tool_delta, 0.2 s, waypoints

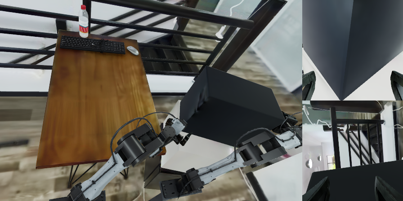R 872 558 526, 18 25 95, -1 97 -25, 59. L 401 737 476, 79 6 61, 62 -13 -78, 98. Camera 846, 22 75 63, 96 -28 0

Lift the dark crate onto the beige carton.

R512498482501500501501 L512499483501503499500
